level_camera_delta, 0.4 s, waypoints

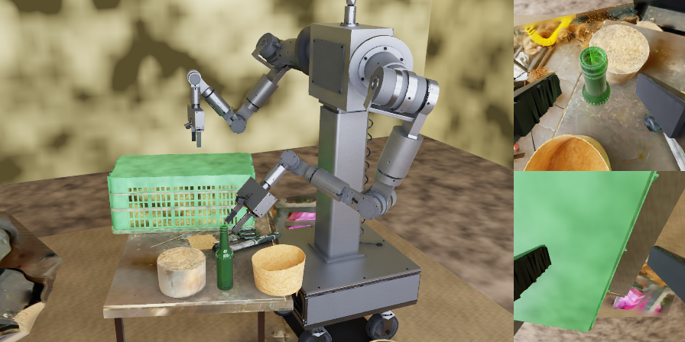R -288 694 2311, -2 100 0, -34 0 94, 96. L -85 771 1583, -65 71 -26, -37 0 93, 70. Camera 1013, 0 34 94, 100 0 0

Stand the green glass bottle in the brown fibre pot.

L463541482500500501499
